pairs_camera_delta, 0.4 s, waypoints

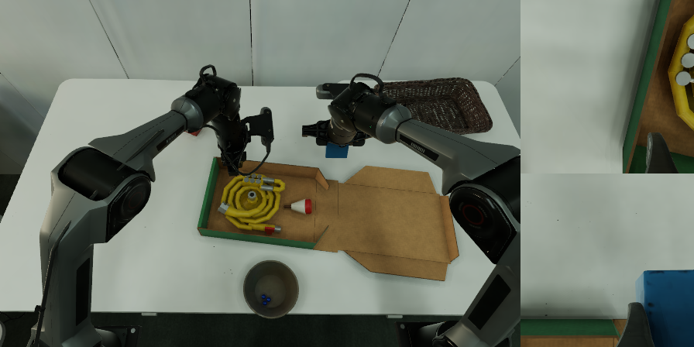R 181 -80 739, 12 14 98, 99 3 -13, 51. L -55 -40 755, 7 44 89, 9 89 -45, 36. Camera 750, 0 -49 -87

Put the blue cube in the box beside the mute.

R: position x=-46 y=+42 z=-10 rotation rx=+8.7 ry=-0.5 rz=+2.9 grip=-14 | L: position x=-26 y=-29 z=+14 rotation rx=+1.4 ry=-2.5 rz=-12.2 grip=+7
